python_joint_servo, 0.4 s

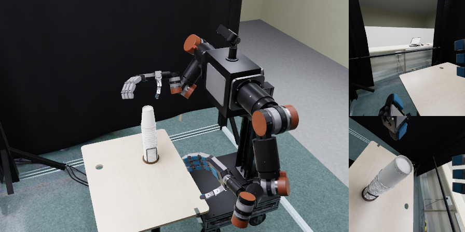R joints 126 -91 34 102 -47 -47 -92, 452 -129 460, 11 57 -81, -98 18 0, 125, tips -101 -39 148, -152 -186 136, -125 -206 133, -96 -223 130. L joints -92 -57 -134 86 -115 -128 -34, 399 483 312, 94 2 -33, 14 -93 34, 144, tips -104 35 147, -157 205 127, -127 221 126, -95 234 127. Camera 870 1474 1454, -28 -78 -56, -94 34 0
right.servo_j([2.192, -1.584, 0.591, 1.782, -0.827, -0.825, -1.613])
right.gripper.move(0.125)
right.move_thumb(-0.101, -0.039, 0.148)
right.move_index(-0.152, -0.186, 0.136)
right.move_middle(-0.125, -0.206, 0.133)
right.move_ring(-0.096, -0.223, 0.130)
left.servo_j([-1.603, -0.999, -2.335, 1.506, -2.007, -2.237, -0.587])
left.gripper.move(0.144)
left.move_thumb(-0.104, 0.035, 0.147)
left.move_index(-0.157, 0.205, 0.127)
left.move_middle(-0.127, 0.221, 0.126)
left.move_ring(-0.095, 0.234, 0.127)

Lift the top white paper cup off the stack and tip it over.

right.servo_j([2.214, -1.596, 0.583, 1.741, -0.815, -0.800, -1.601])
right.gripper.move(0.127)
right.move_index(-0.152, -0.185, 0.136)
right.move_middle(-0.125, -0.205, 0.133)
